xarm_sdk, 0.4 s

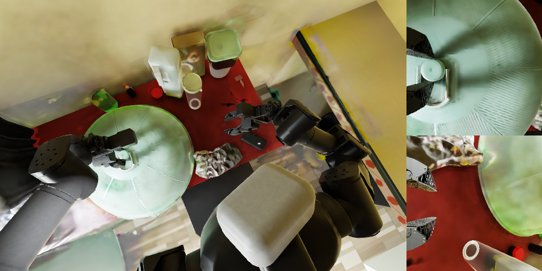R 361 -109 112, 24 57 -79, 92 -39 0, 43. L 395 331 209, 0 -4 -100, -100 6 0, 37. Camera 207 68 958, 18 -8 -98, -40 -92 0
right.set_servo_cartesian([361.3, -108.7, 111.7, 179.9, -38.1, 66.9])
right.set_gripper_position(399)
left.set_servo_cartesian([394.6, 331.1, 209.3, -179.9, -2.3, -93.4])
left.set_gripper_position(341)

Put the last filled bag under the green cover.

right.set_servo_cartesian([361.2, -108.6, 111.7, 179.8, -38.1, 66.9])
right.set_gripper_position(401)
left.set_servo_cartesian([394.4, 331.7, 183.1, -180.1, -2.3, -93.2])
left.set_gripper_position(0)
